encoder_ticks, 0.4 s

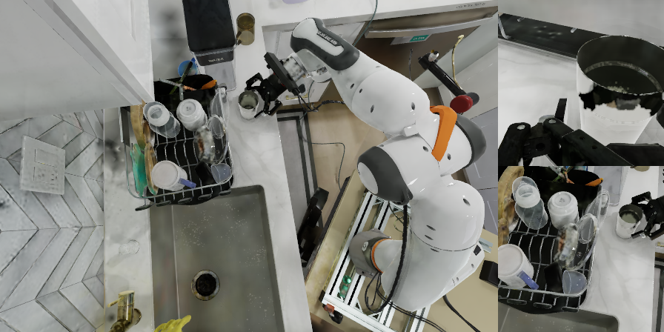R joints -31 40 -12 -88 71 92 48, 639 -234 284, 44 80 -41, 87 -49 0, 87. Camera 459 101 1070, 10 -19 -98, -89 -47 0
1699,2506,1908,1041,2860,3096,2598,87

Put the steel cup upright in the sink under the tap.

1697,2510,1908,1046,2863,3089,2602,48
